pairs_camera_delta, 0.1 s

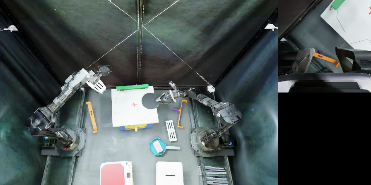R 136 59 1179, -91 26 31, -40 -39 -83, 35. L -246 -17 1043, 10 33 94, 75 60 -29, 44. Camera 1238, 2 -45 -90

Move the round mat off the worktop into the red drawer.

R: position x=-2 y=-4 z=+2 rotation rx=+0.3 ry=-0.2 rz=+0.2 grip=-3 | L: position x=+0 y=+0 z=+0 grip=-1
